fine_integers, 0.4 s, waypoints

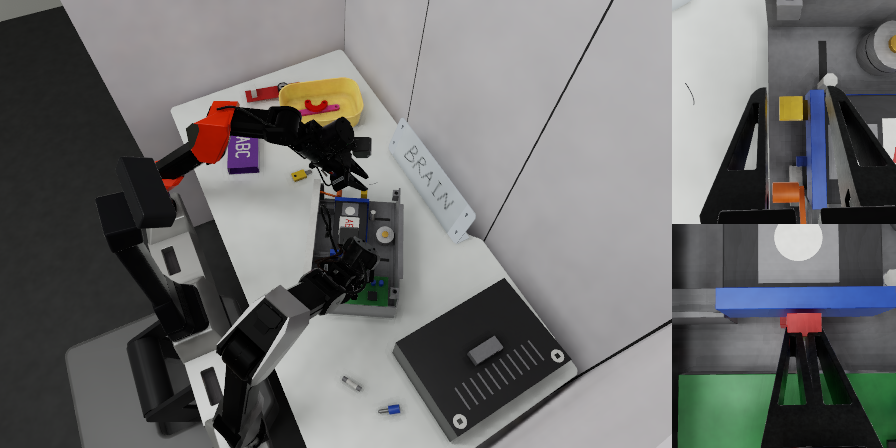R 357 -129 111, 35 61 -71, 86 -50 -1, 0. L 473 30 167, 61 -37 -70, -50 -87 2, 30. Camera 107 -571 1157, 23 45 -86, 90 -45 0
35654,-12903,11117,-22539,-12950,-9188,0,47286,2952,16709,26246,-6949,10903,2980

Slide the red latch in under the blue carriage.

35652,-12909,11127,-22567,-12908,-9192,0,45756,4238,16195,26903,-3415,9311,2988
